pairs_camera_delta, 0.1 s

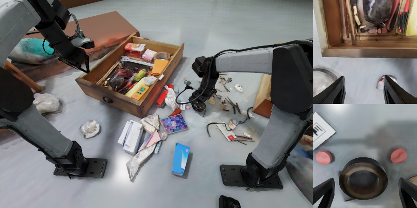R 223 -5 654, 3 58 81, 75 -56 37, 85. L -316 -152 541, 4 43 90, 89 39 -22, 51. Camera 557, -4 -60 -80

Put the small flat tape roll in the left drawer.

R: position x=+1 y=+5 z=+4 rotation rx=-0.9 ry=+0.7 rz=+0.2 grip=+1 | L: position x=+0 y=+0 z=+0 rotation rx=+0.0 ry=+0.0 rz=-0.1 grip=+1
